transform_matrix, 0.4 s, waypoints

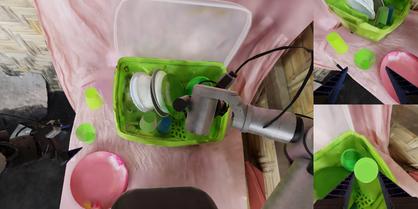R 458 -287 231, 48 -48 -74, -70 -71 1, 59. L 343 239 136, 39 -66 -65, -85 -53 3, 102. Camera 149 14 945, 37 -11 -92, -4 -99 10
right matrix: 0.525 -0.704 0.478 0.458 -0.514 -0.710 -0.481 -0.287 0.678 0.007 -0.735 0.231; gripper: 0.059
left matrix: 0.362 -0.845 0.393 0.343 -0.534 -0.534 -0.655 0.239 0.764 0.027 -0.645 0.136; gripper: 0.102

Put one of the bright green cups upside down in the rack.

right matrix: 0.521 -0.704 0.482 0.459 -0.512 -0.710 -0.484 -0.288 0.683 0.005 -0.730 0.233; gripper: 0.043
left matrix: 0.361 -0.830 0.425 0.342 -0.542 -0.557 -0.628 0.256 0.758 -0.003 -0.652 0.130; gripper: 0.103
